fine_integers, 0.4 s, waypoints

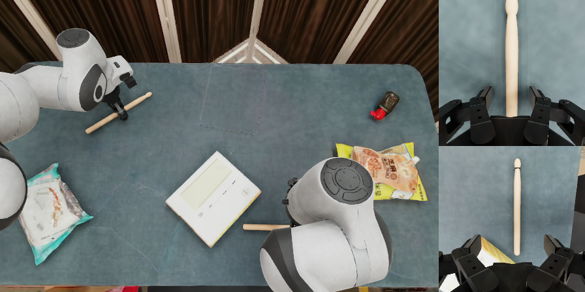R 328 -186 145, 0 -1 -100, -100 -3 0, 85. L 654 323 17, 0 0 -100, -77 -64 0, 50. Camera 212 -16 858, 37 1 -93, 5 -100 1
32817,-18597,14498,22526,-21880,100,8485,65402,32262,1683,28472,-13259,-8,5005

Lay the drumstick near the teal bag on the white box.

31658,-18591,14572,22529,-21952,-15,8477,65097,32426,2076,28469,-13249,-100,5000
